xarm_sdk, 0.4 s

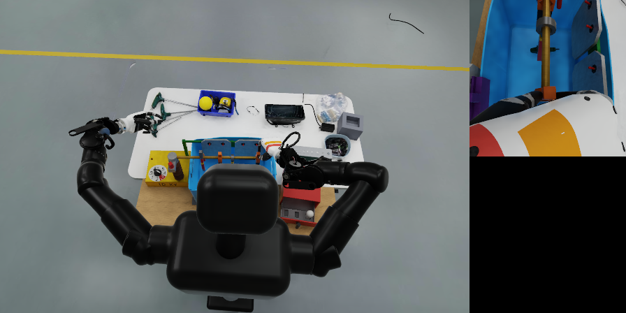R 424 -88 277, 4 61 -79, 99 7 11, 13, tips -40 132 183, -44 170 202, -47 126 145, -65 132 133, -87 137 128. L 532 320 336, 26 -97 0, 82 22 -53, 30, tips 36 105 197, 39 170 208, 41 119 149, 61 124 139, 84 127 136. Camera -169 -10 1284, 50 2 -87, 6 -100 2
right.set_servo_cartesian([424.5, -88.0, 276.6, 172.4, -36.9, 98.7])
right.set_gripper_position(115)
right.move_thumb(-40.0, 132.3, 182.6)
right.move_index(-44.3, 169.6, 202.1)
right.move_middle(-46.5, 125.7, 145.0)
right.move_ring(-65.0, 131.7, 132.8)
right.move_little(-87.3, 136.8, 128.3)
left.set_servo_cartesian([532.3, 320.1, 336.3, -90.5, 57.9, -165.3])
left.set_gripper_position(251)
left.move_thumb(36.3, 105.3, 196.5)
left.move_index(38.7, 170.2, 208.4)
left.move_middle(41.2, 119.2, 149.2)
left.move_ring(61.4, 124.0, 139.4)
left.move_little(84.2, 126.9, 136.4)

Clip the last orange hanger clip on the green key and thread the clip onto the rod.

right.set_servo_cartesian([423.1, -60.5, 276.9, 172.5, -37.7, 98.5])
right.set_gripper_position(0)
right.move_thumb(-40.0, 132.2, 182.7)
right.move_index(-44.3, 169.4, 202.1)
right.move_little(-87.4, 136.8, 128.4)
left.set_servo_cartesian([532.2, 320.2, 336.2, -90.6, 57.9, -165.4])
left.set_gripper_position(302)
left.move_thumb(36.3, 105.8, 196.5)
left.move_index(38.7, 169.5, 208.4)
